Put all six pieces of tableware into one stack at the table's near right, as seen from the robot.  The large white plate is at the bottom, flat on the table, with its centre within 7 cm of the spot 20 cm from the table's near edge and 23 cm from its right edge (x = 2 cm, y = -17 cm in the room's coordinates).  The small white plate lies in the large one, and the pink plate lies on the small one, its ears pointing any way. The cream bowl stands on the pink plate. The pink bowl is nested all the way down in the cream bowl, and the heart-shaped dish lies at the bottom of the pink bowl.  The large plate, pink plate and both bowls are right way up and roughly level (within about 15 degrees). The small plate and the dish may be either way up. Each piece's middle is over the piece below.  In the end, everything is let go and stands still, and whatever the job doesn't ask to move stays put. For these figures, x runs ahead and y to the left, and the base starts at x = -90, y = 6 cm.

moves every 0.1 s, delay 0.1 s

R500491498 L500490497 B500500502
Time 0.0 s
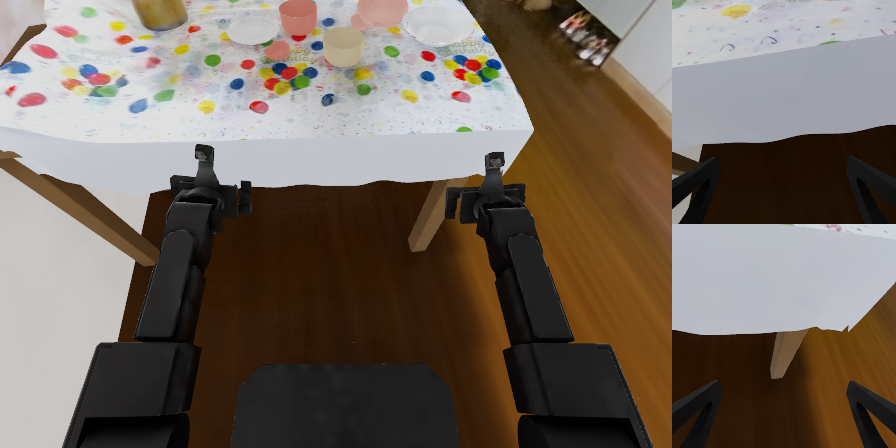C560 R577634351511556582599486497099e581607234 L439629352491552585599515501099e434607234

R498483496 L499479495
R497464495 L500457492
R498456491 L499447488
R501446488 L497436485504500500500
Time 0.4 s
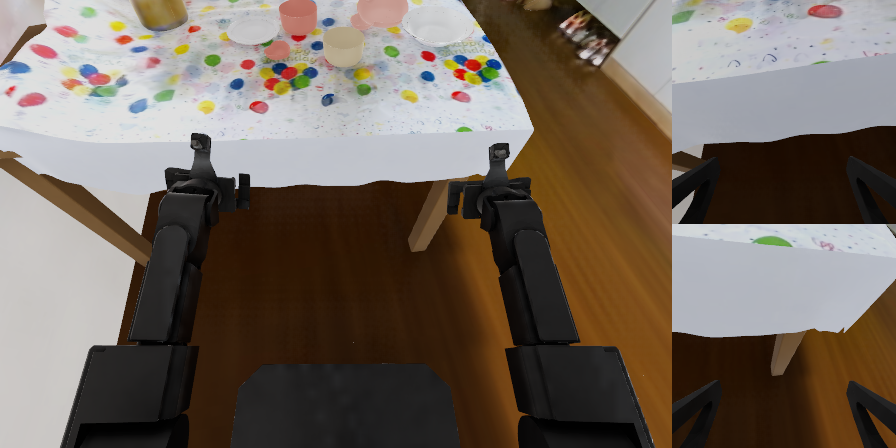C560 R575624348511559580599486497099e581607234 L441617349492555583599514501099e433607234

R502439488503500500500 L495431485504500501500
R502436488504500500500 L496436486504500501500
R501436489504499500500 L496441490505500500500
R502443492504499499500 L496455495505499500500
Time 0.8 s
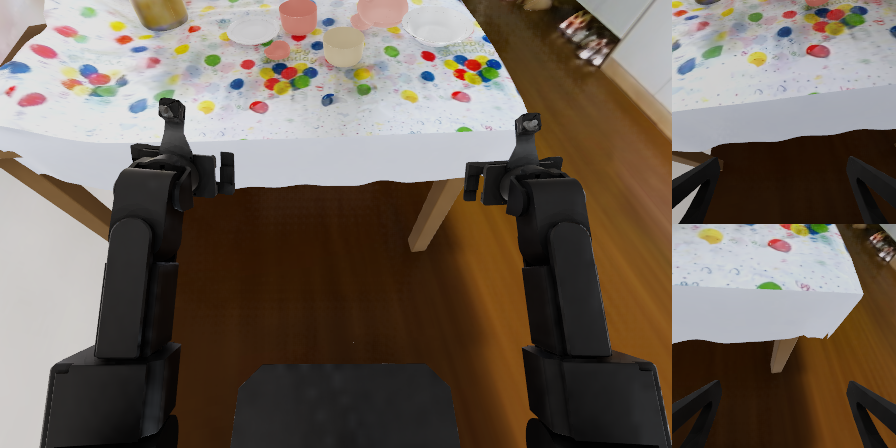C560 R575605342511561579599486497099e583607234 L440598342492557582599514500099e430606234

R503446496505500499500 L496462499505499501500
R501461498504500500500 L497479501503500501500
R500472499504499500500 L496488502503500501500
R501486499 L496494502
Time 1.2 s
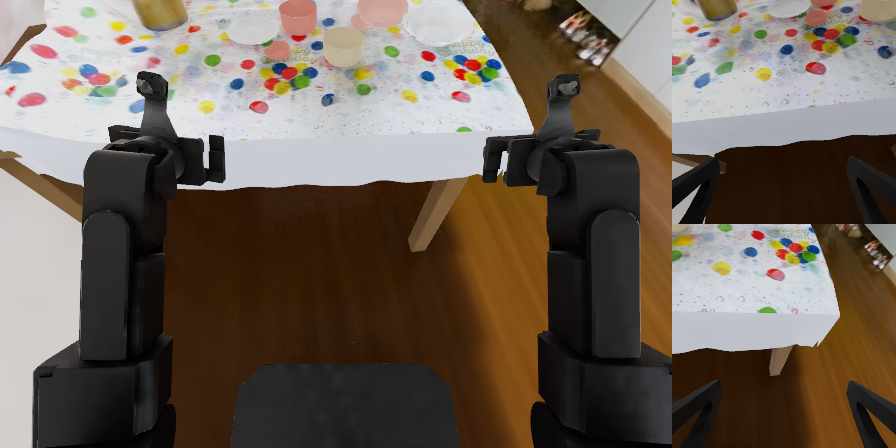C560 R575590340511558581599486497099e585606237 L440590341491554584599515501099e430606235

R503492500 L497494502
R502495501 L497494502
R501496501 L497494502
R501496501 L497494502
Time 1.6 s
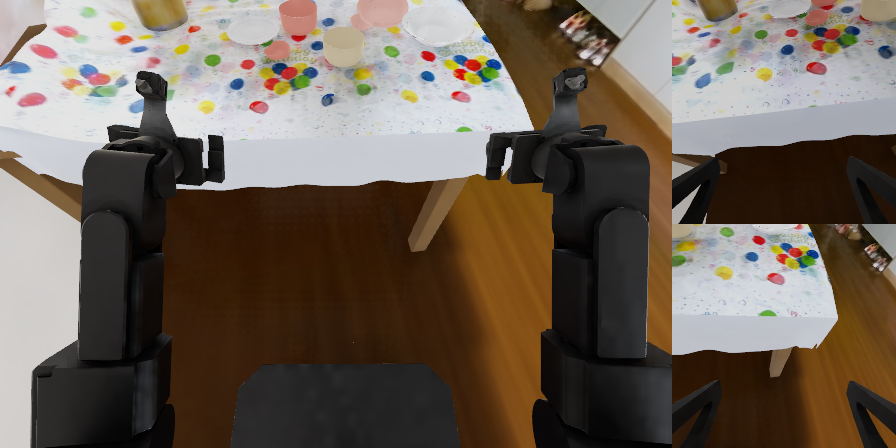C560 R576589340511557581599486497099e585606237 L440589341491554584599515501099e429605235

R501496501 L498496502
R501496501 L499498501
R501496501
R501496501
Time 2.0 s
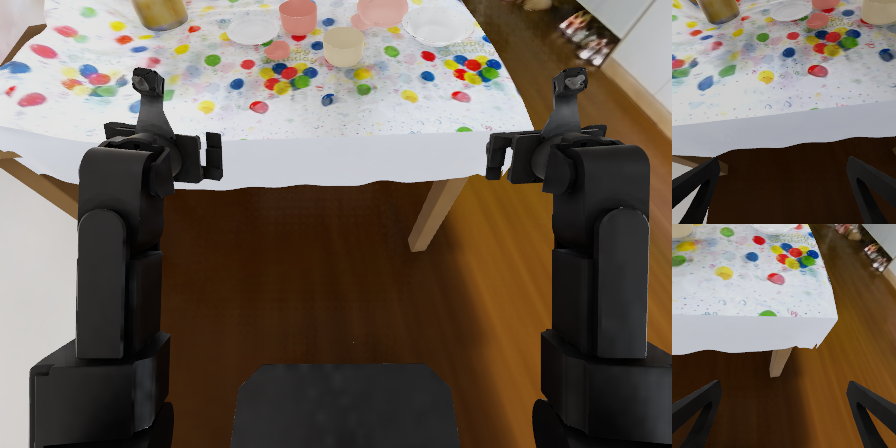C560 R576589340511557581599486497099e586606237 L440589341491554584599515501099e429605236

R501497501
R501498501
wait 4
B505499500
B510498500
B515498501
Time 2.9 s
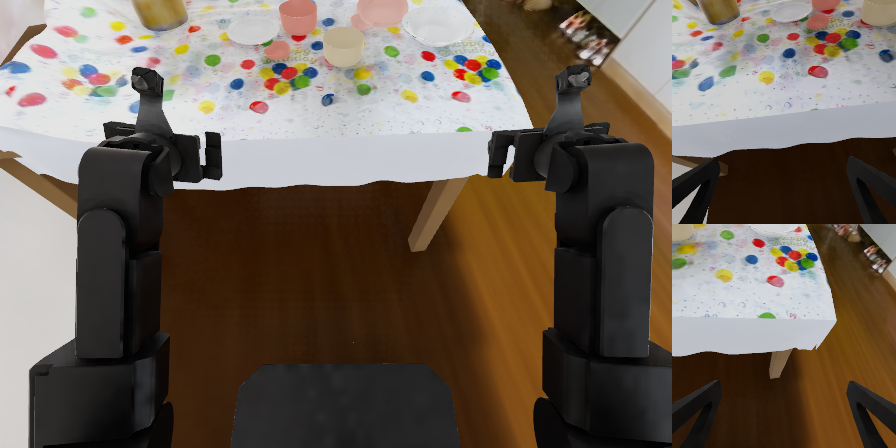C560 R576588341511557582599486497099e586605238 L439588342491553584599515501099e429605237

B519497501
B520496501
B520496500
B520495500
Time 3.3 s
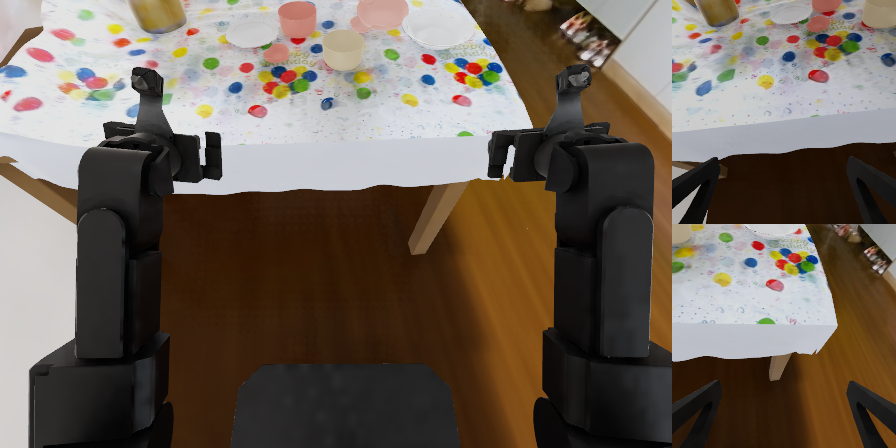C560 R576588342510557582599486497099e586606239 L439589343491553584599515501099e429606237

B520495501
B520495501
B521496501
B521496501
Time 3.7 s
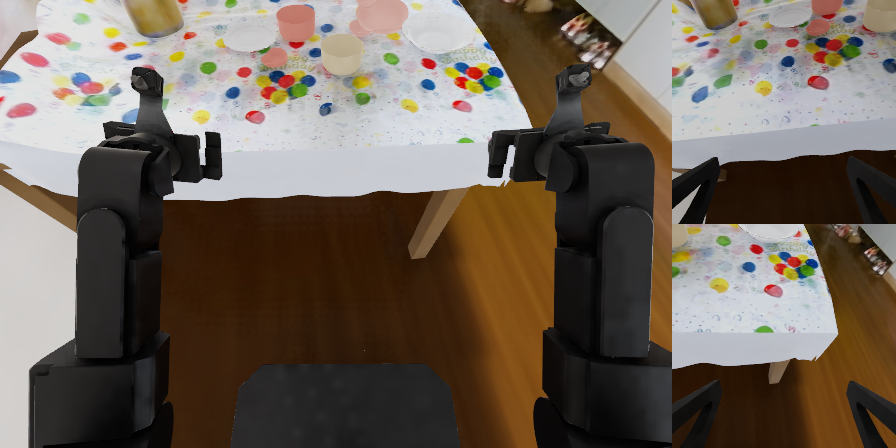C559 R576588345512557582599486496099e584605242 L439588347492553584599515500099e427605242

B521496501
B520496501
B520495500
B520495500
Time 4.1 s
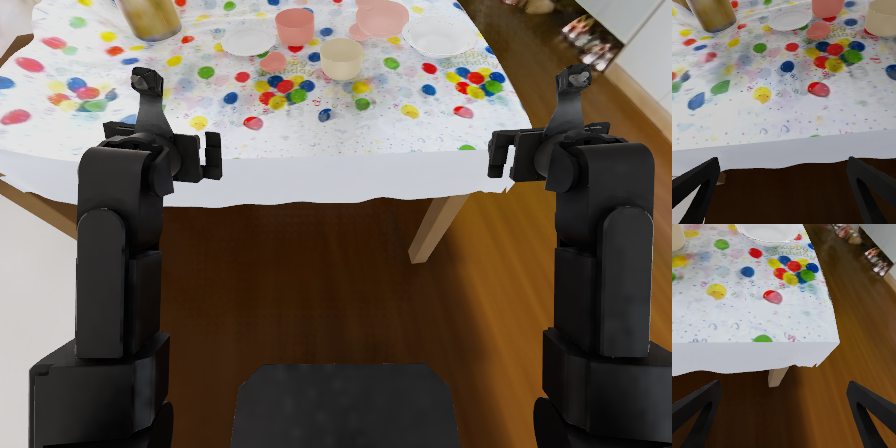C559 R577587345511557582599486496099e587604242 L441587347491553584599515500099e430604242

B520495501
B520496501
B520496501
B520496501
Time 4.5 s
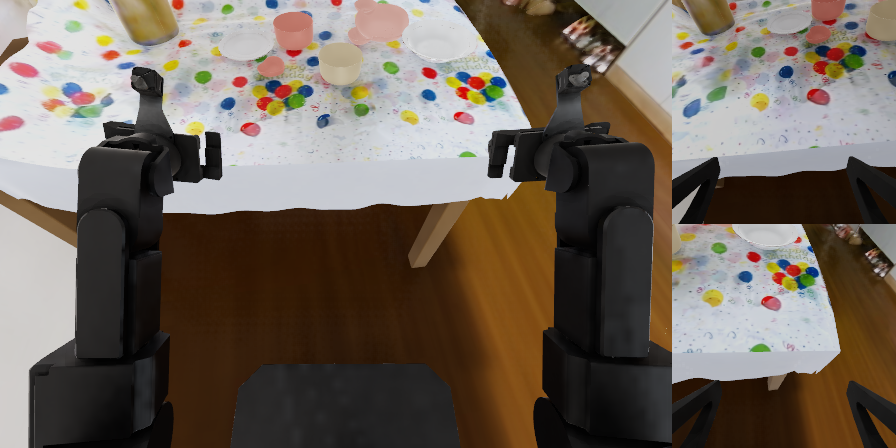C559 R575589342511557582599486496099e583606239 L438589344492553584599515500099e426606239

B520496501
B521496501
B521495501
B521495501
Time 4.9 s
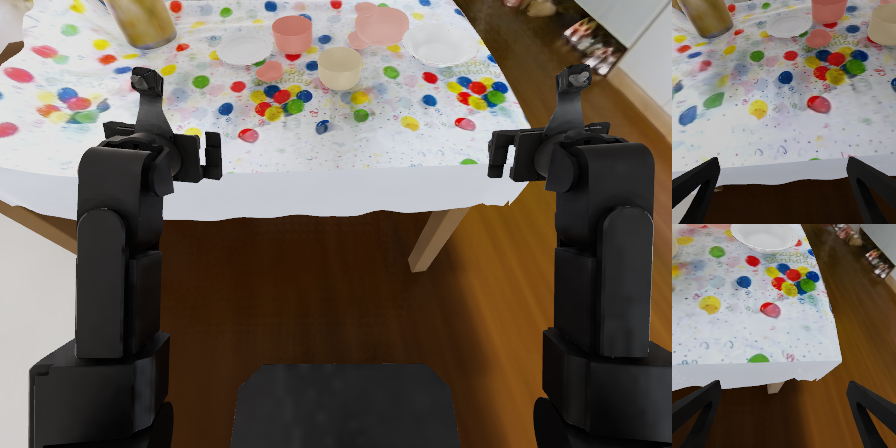C560 R576588341512557581599486495099e584605238 L440588345493553584599515499099e427605240

B520495501
B520495501
B520496501
B520496501
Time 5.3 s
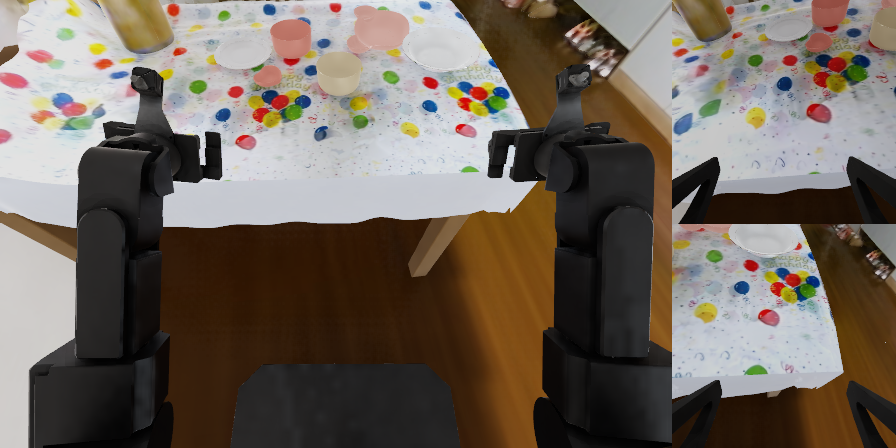C560 R574588341511557582599486496099e583605238 L437588343492553584599515500099e426605237

B520496501
B520496500
B520496500
B520495501
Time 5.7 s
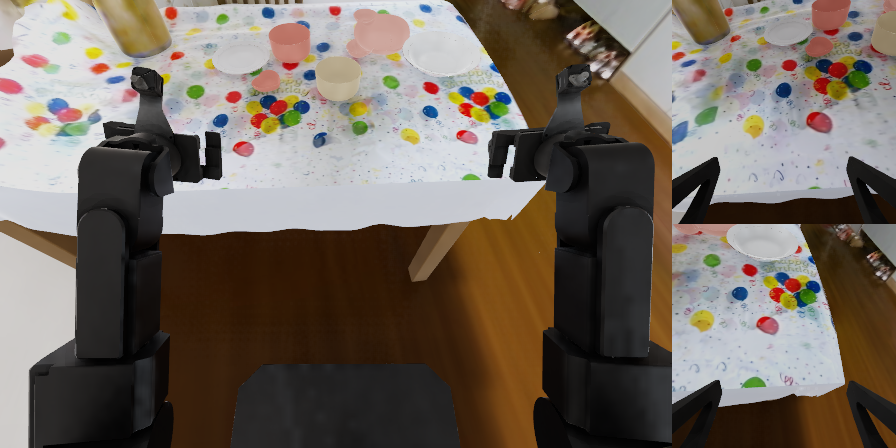C560 R573591338511557582599486496099e581608235 L436591340492553584599515500099e424608235

B520495501
B521495501
B521496501
B521496501
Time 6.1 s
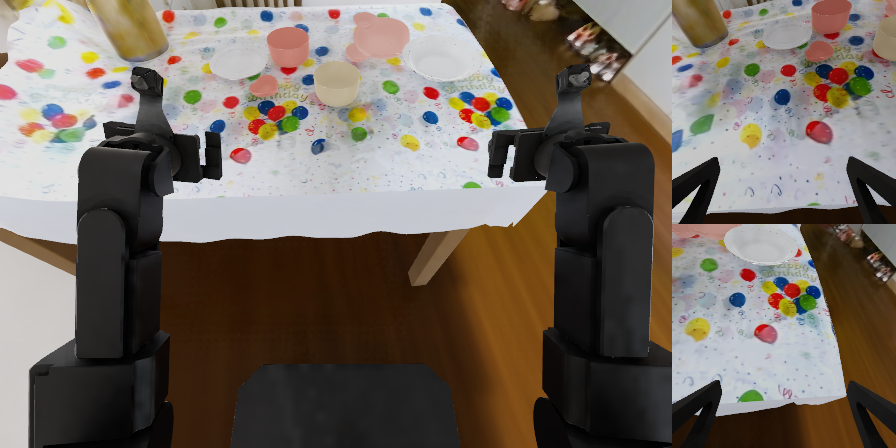C560 R579589340511557582599486496099e588606237 L442589342491553584599515500099e431606237

B521496501
B520496501
B520495501
B520495501
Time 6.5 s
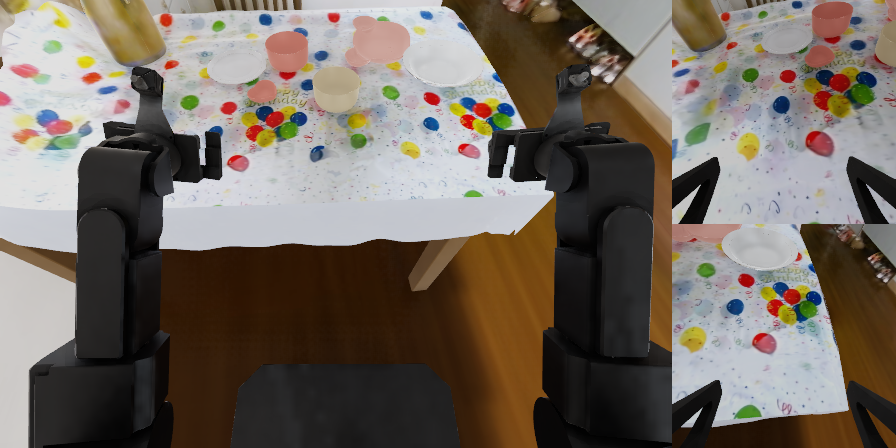C560 R574588336510557582599486497099e584605233 L438588337491553584599515501099e427605231

B520495501
B520496501
B520496500
B520496500
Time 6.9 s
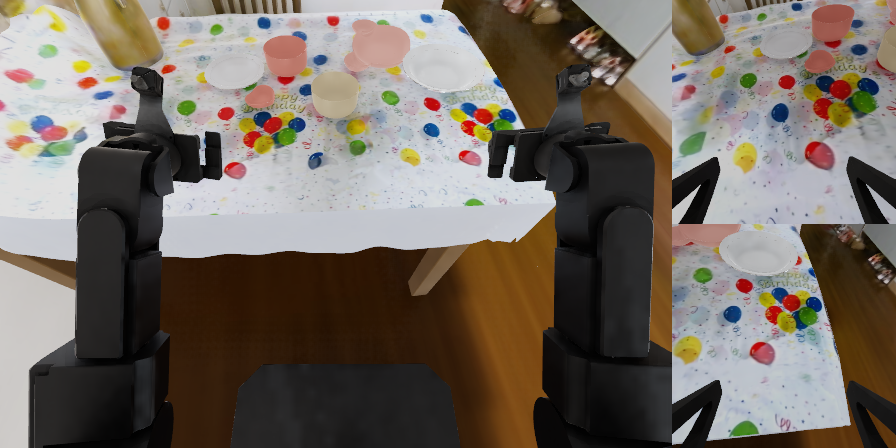C559 R576585342512557582599486496099e584603239 L439586345492553584599515500099e427602239

B520496501
B520495501
B520495501
B521495501
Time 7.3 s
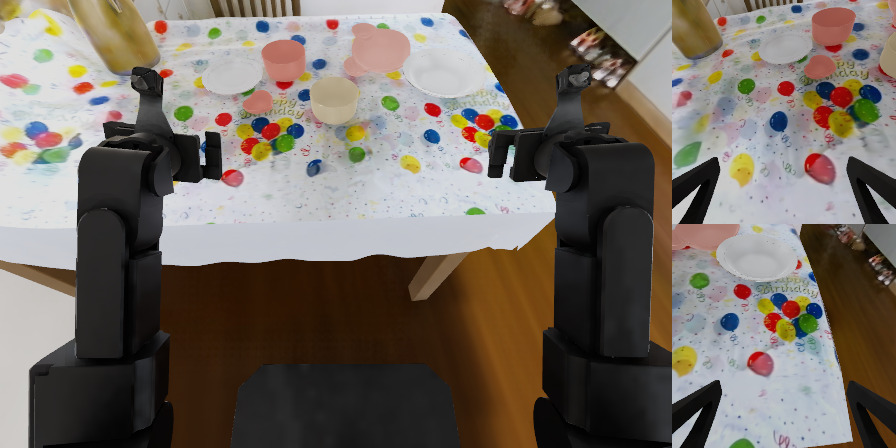C560 R578588341510557582599486498099e588605238 L441588341491553584599515502099e431605236

B521496501
B521496501
B520496501
B520496501
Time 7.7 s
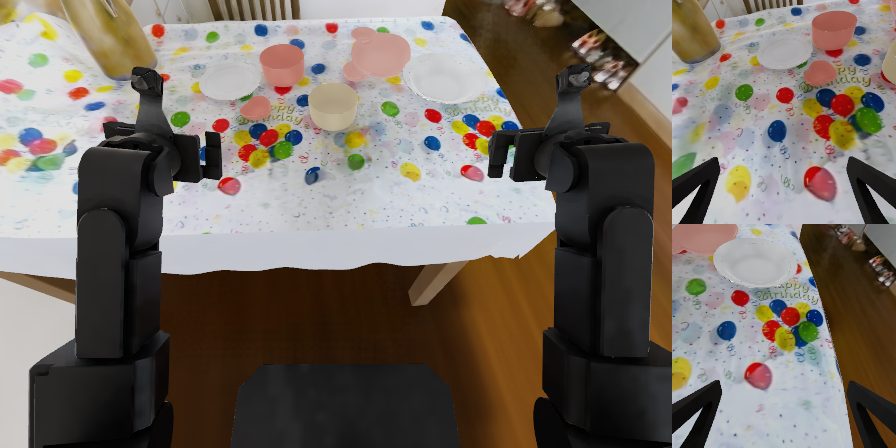C559 R576586341512557581599486495099e584604237 L439587344492553584599515499099e427604238

B520495501
B520495501
B520495501
B520495500
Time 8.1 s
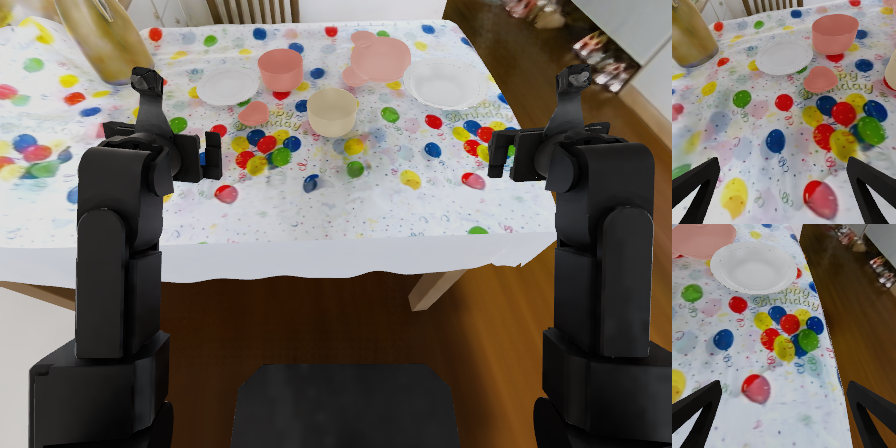C560 R575588341511557582599486496099e584606238 L438589343492553584599515500099e427606237

B520496500
B520496501
B521496501
B521496501
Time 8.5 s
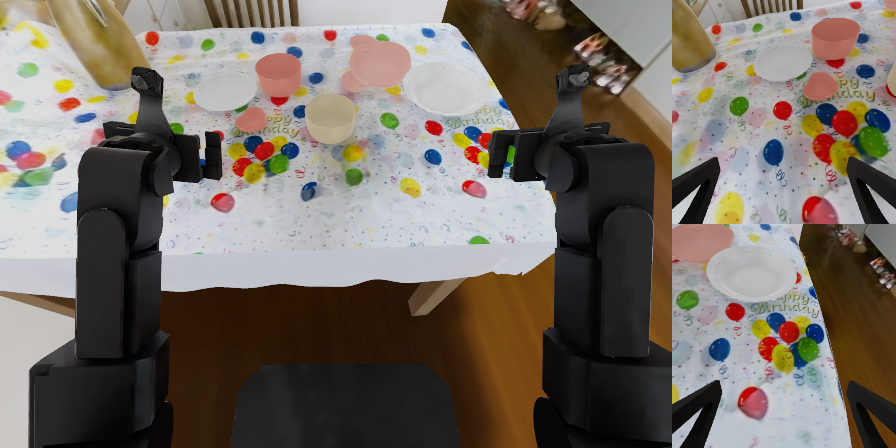C559 R576582344511557582599486496099e585600241 L440583346492553584599515500099e428599241

B521495501
B520495501
B520495501
B520496501
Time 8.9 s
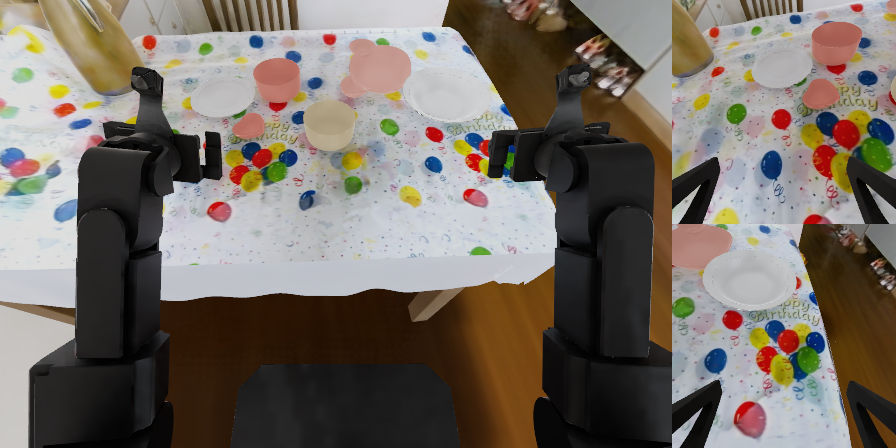C559 R577588342511557582599486497099e587605239 L440588343491553584599515501099e430605237

B520496501
B520496501
B520496501
B520495501
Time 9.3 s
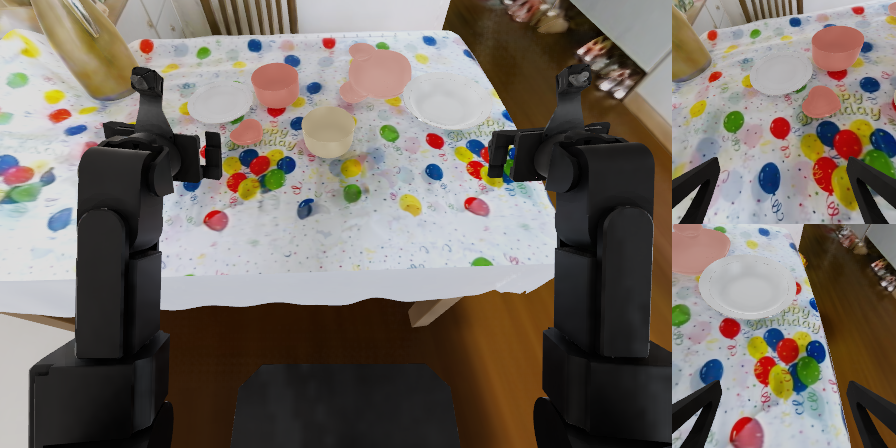C560 R571590342511557582599486496099e580607239 L434590344492553584599515500099e423607239

B520495501
B520495500
B521496501
B521496501
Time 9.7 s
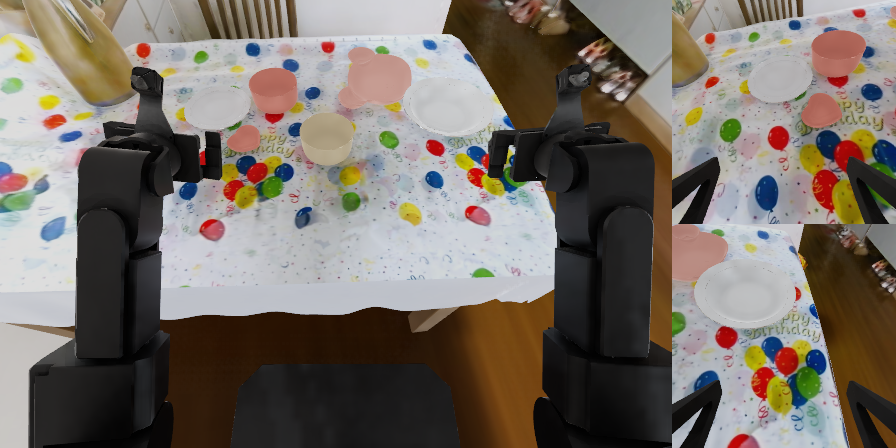C559 R579591340511557582599486497099e588608238 L442591342491553584599515501099e431608236

B521496501
B521496501
B520495501
B520495501
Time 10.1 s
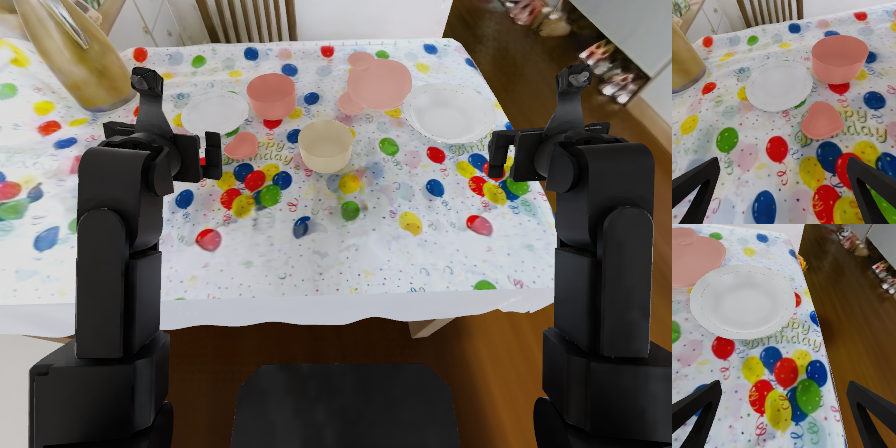C560 R575589341511557582599486497099e585606238 L438589342491553584599515501099e428606236

B520495501
B520496500
B520496500
B520496501
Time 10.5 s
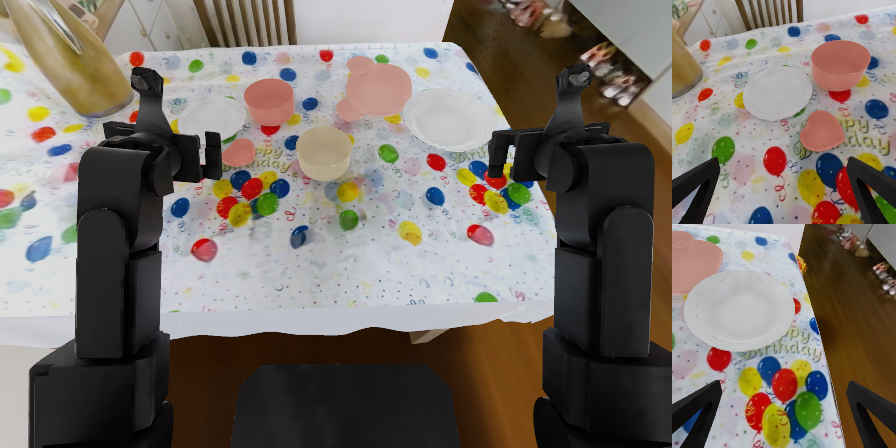C559 R575587344511557582599486497099e584604241 L438587345491553584599515501099e427604240

B520496501
B520495501
B520495501
B521495501
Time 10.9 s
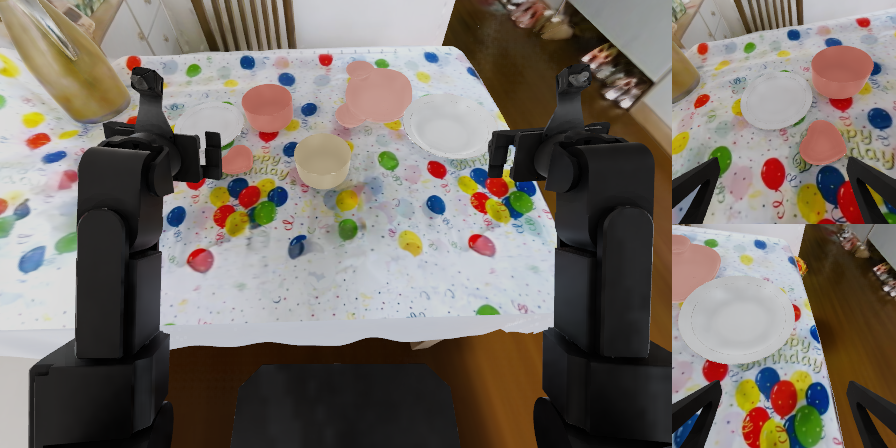C560 R579585341510557582599486497099e588602238 L442585341491553584599515501099e432602236

B521495500
B521496501
B516497501
B510498500
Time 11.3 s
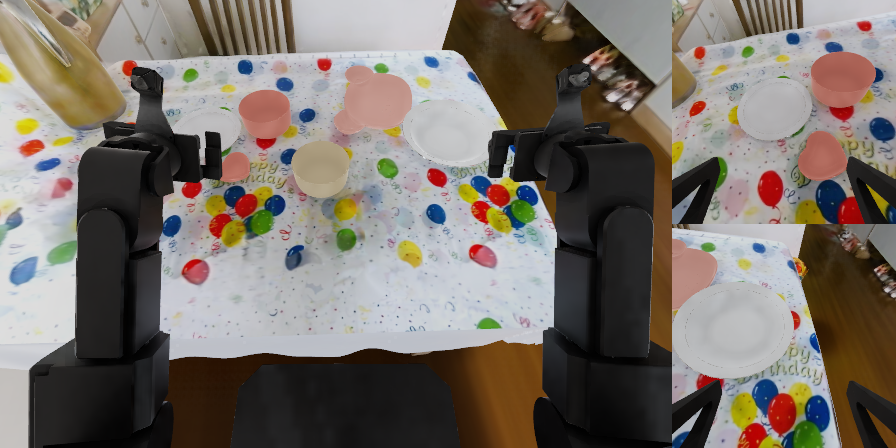C560 R576589341511557582599486496099e584607238 L439590344492553584599515500099e428607238

B506498500
hold
hold
hold
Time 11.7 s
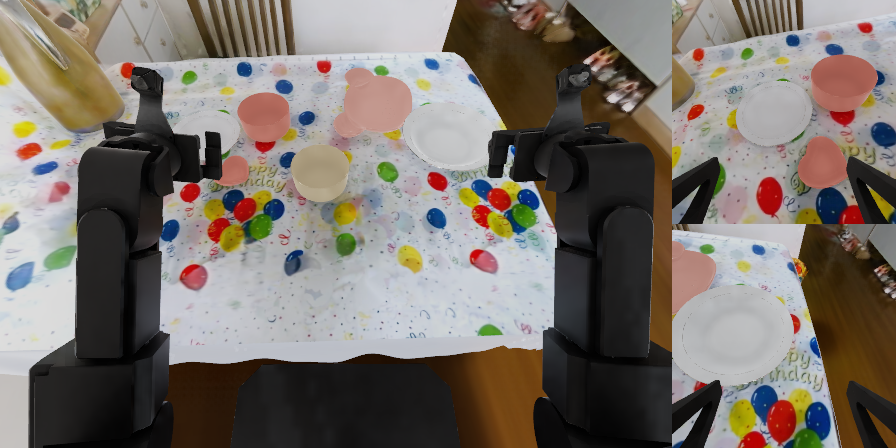C560 R577588338512557581599486495099e584605235 L440588342493553584599515499099e427605238

hold
L503501512496503499460
L506502523493507499460
L507500545489511500460
L510506554483514500469
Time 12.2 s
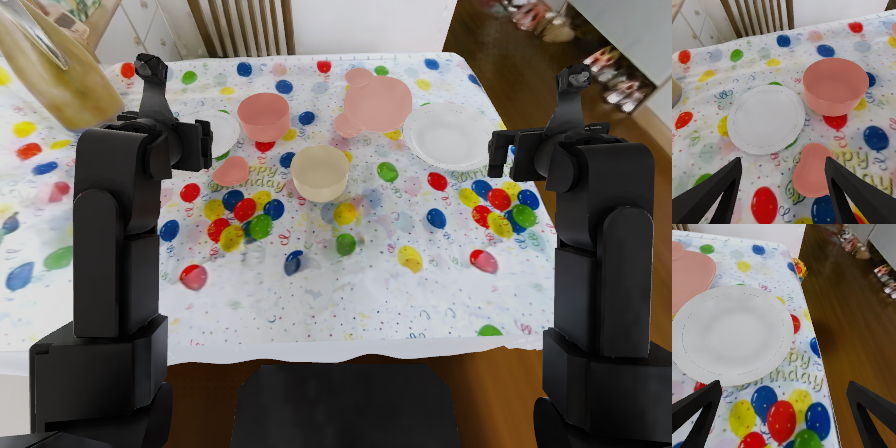C560 R576588338512557581599486495099e584605235 L442587349502560580599512488049e425600249

L513508565480516500485
L513510568478517500500
L511514567477517501500
L510516564477516500500e495432575
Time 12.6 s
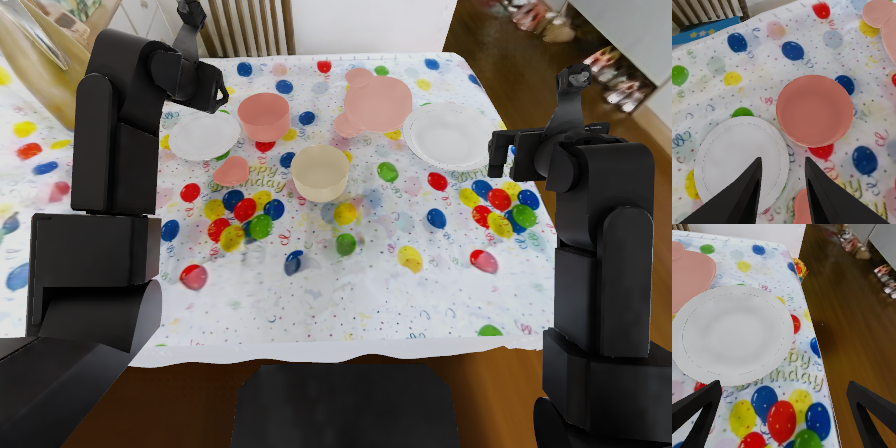C560 R576588338512557581599486495099e584605235 L450586375521578559591505460033e422585276

L506523549480512500500e498438558
L501529538482509502500
L497533519487503501500
L498534504492499500500
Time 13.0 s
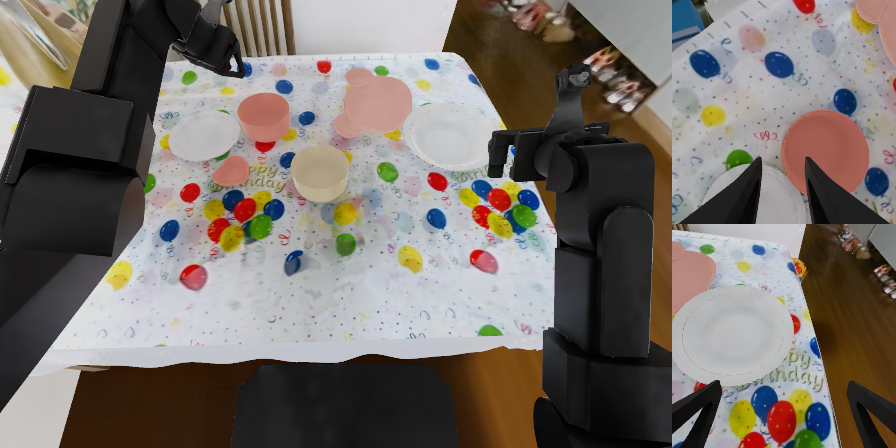C560 R576588338512557581599486495099e584605235 L451590392528587541586497449033e422566295

L506526495496501501500
L507521493496501501500
L507515494497502501500
L507514495497502501500
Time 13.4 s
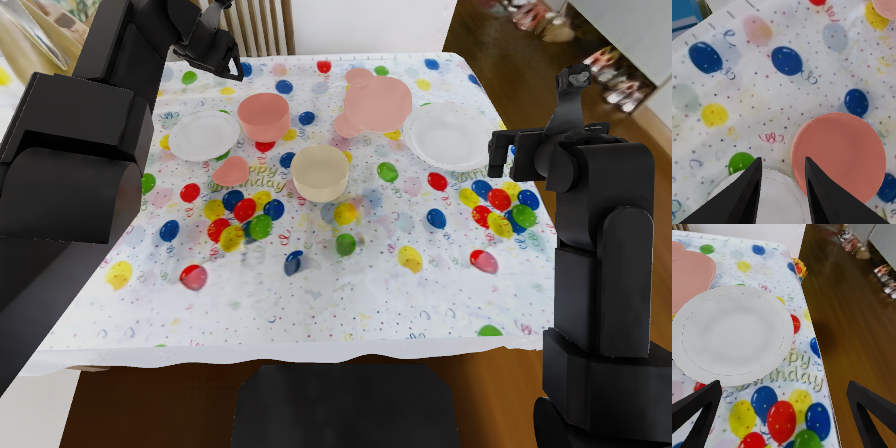C560 R576588338512557581599486495099e584605235 L451593392528587540585497448033e422564297

L507514495
L507512495
L508511496
L508511496
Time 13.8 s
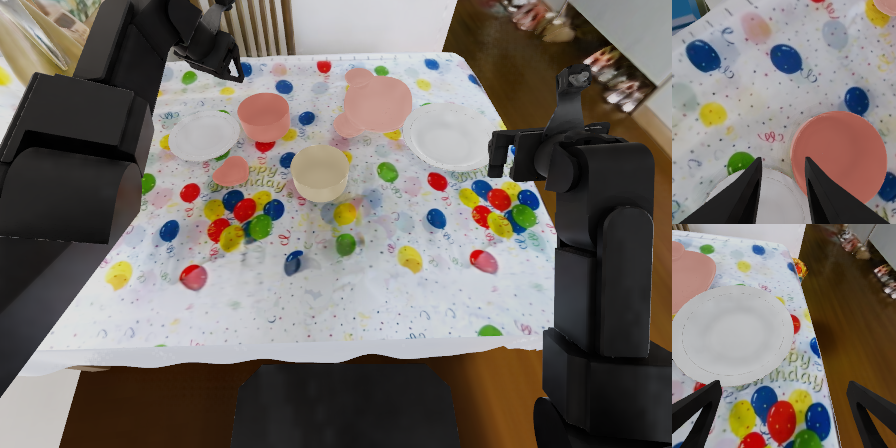C560 R576588338512557581599486495099e584605235 L451594392528587540585497448033e422564297

L508511496
L507511496
L507511496
L507511496
L507511496
L506511496
L503509496
L500505498
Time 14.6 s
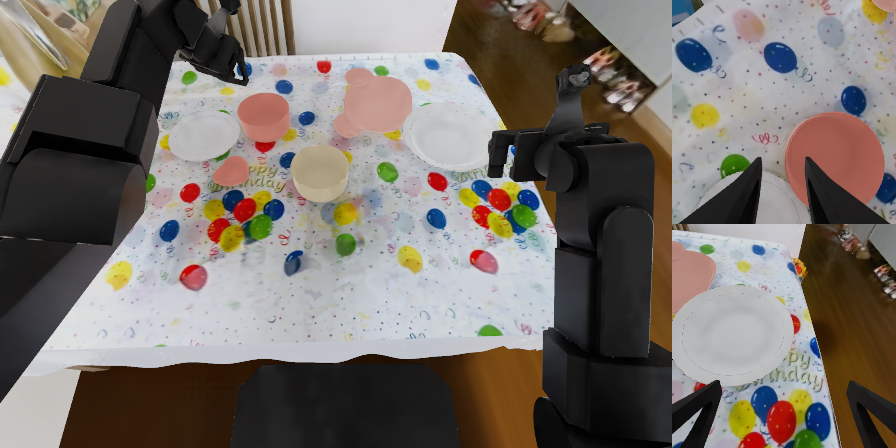C560 R576588338512557581599486495099e584605235 L453596391528588538585496447033e423564297

L499502499
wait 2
L500510499
L501517499499500500500
L502525496497500500500
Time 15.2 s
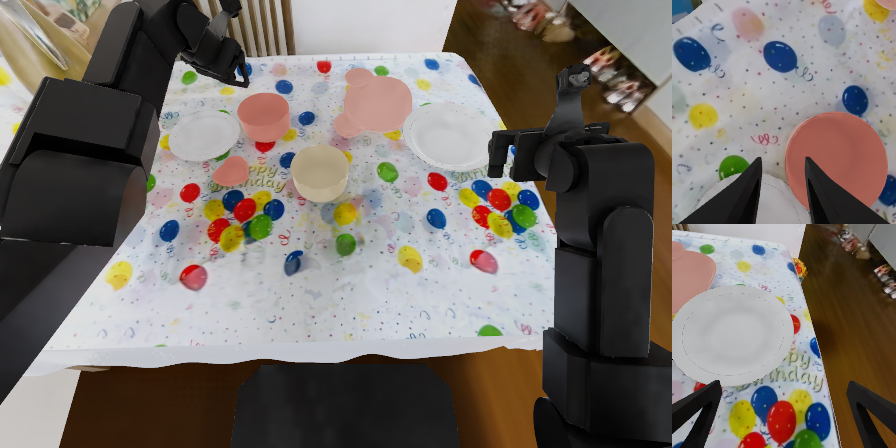C560 R576588338512557581599486495099e584605235 L453598391528588539585496447033e423565297

L503527496497500500500
L503523497
L502519497
L500511498
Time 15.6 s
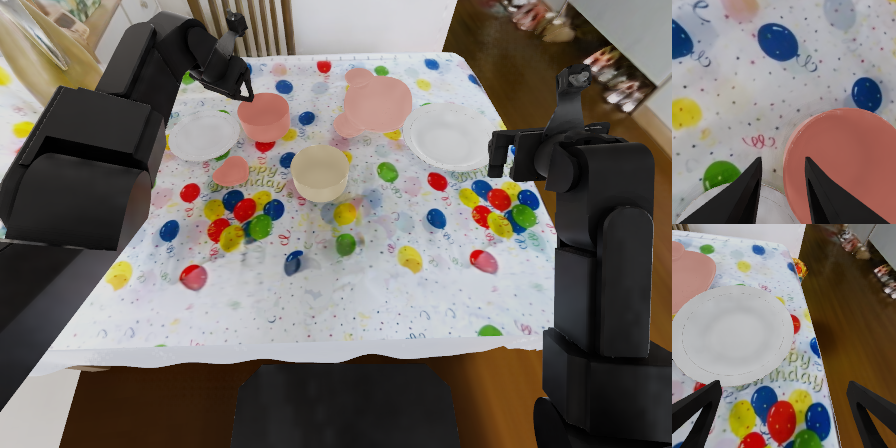C560 R576588338512557581599486495099e584605235 L453606391528588537585495447033e424565297

L501507498
L501503499
L502502499
L501502499
